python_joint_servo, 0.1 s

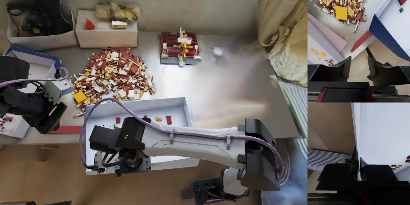R joints 69 105 82 -69 -8 -19, 96 -34 91, -14 0 -99, 99 -5 -14, 3. L joints -7 82 64 -55 17 39, 275 246 123, 24 -33 -91, -76 -65 3, 57. Camera 0 28 726, 45 -18 -88, -15 -98 12
right.servo_j([1.201, 1.836, 1.424, -1.211, -0.132, -0.329])
right.gripper.move(0.003)
left.servo_j([-0.126, 1.434, 1.116, -0.956, 0.297, 0.686])
left.gripper.move(0.057)

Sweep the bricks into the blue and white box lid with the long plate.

right.servo_j([1.093, 1.812, 1.403, -1.229, -0.122, -0.471])
right.gripper.move(0.000)
left.servo_j([-0.115, 1.386, 1.116, -0.943, 0.229, 0.552])
